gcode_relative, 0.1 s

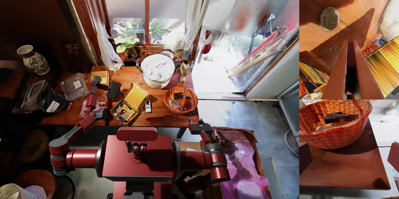R 375 -423 130, 88 11 -46, 6 -99 -14, 91. L 660 185 71, 9 -81 -58, 56 -44 70, 0. Camera -160 -45 1350, 51 0 -86, 1 -100 1

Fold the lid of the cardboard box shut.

T1 G91 G1 X0.0 Y0.0 Z0.0 A0.0 B0.0 C0.0 S91.5
T2 G91 G1 X1.1 Y-8.5 Z-5.7
